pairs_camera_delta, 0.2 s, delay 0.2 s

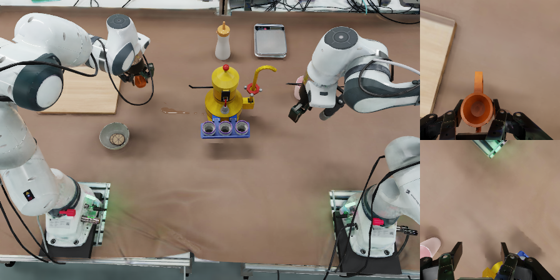R 299 -87 1047, 1 43 90, -74 61 -28, 62. L -281 -236 1289, -2 34 94, 97 -24 11, 47. Camera 1158, -1 -44 -90

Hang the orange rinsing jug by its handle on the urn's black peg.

R: position x=+0 y=+0 z=+0 rotation rx=+0.0 ry=+0.1 rz=+0.0 grip=+1 | L: position x=+8 y=+38 z=-56 rotation rx=+11.7 ry=+2.2 rz=+3.6 grip=-40
